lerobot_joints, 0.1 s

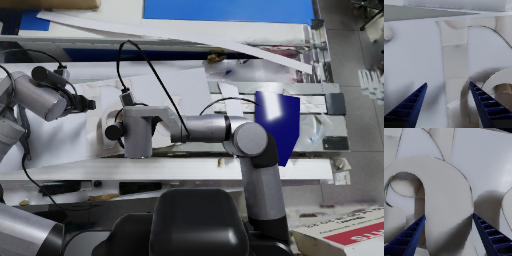R joints -112 -19 69 -84 -78 84 -19, 383 143 58, 40 17 -90, 39 -92 0, 83. L joints -82 92 -61 -100 95 83 50, 425 353 71, 28 3 -96, 12 -99 0, 78. Camera 147 5 860, 26 -5 -96, -1 -100 5
{"right_j1.pos": -112.2, "right_j2.pos": -18.7, "right_j3.pos": 68.7, "right_j4.pos": -84.4, "right_j5.pos": -78.5, "right_j6.pos": 84.2, "right_j7.pos": -19.5, "right_grip.pos": 81, "left_j1.pos": -81.8, "left_j2.pos": 91.8, "left_j3.pos": -60.8, "left_j4.pos": -99.6, "left_j5.pos": 94.6, "left_j6.pos": 82.8, "left_j7.pos": 49.9, "left_grip.pos": 76}

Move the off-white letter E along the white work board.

{"right_j1.pos": -113.8, "right_j2.pos": -13.2, "right_j3.pos": 68.4, "right_j4.pos": -76.8, "right_j5.pos": -78.7, "right_j6.pos": 82.6, "right_j7.pos": -25.2, "right_grip.pos": 58, "left_j1.pos": -81.8, "left_j2.pos": 96.6, "left_j3.pos": -59.5, "left_j4.pos": -98.7, "left_j5.pos": 97.9, "left_j6.pos": 82.9, "left_j7.pos": 57.7, "left_grip.pos": 77}
